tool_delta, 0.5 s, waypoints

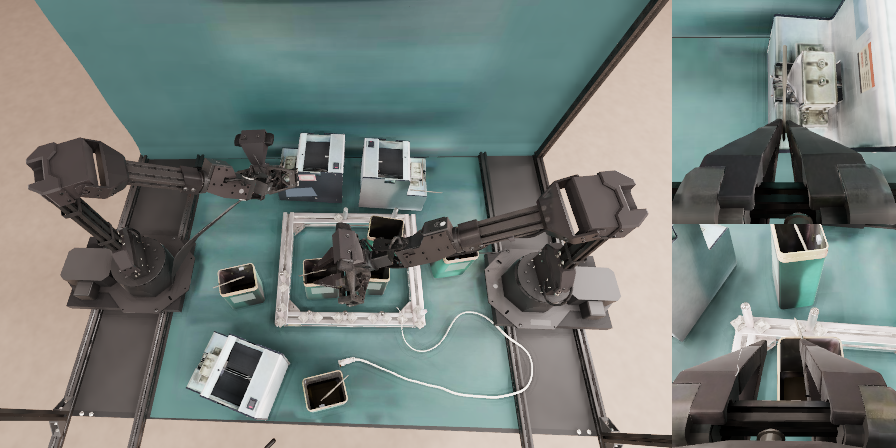R -32 809 281, -83 56 -5, -6 0 100, 24. L -148 871 579, 19 74 65, 98 -19 -8, 2. Camera 979, 1 89 45, 100 -1 0

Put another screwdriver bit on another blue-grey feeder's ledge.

R500500500500500500501 L491497508501499501498
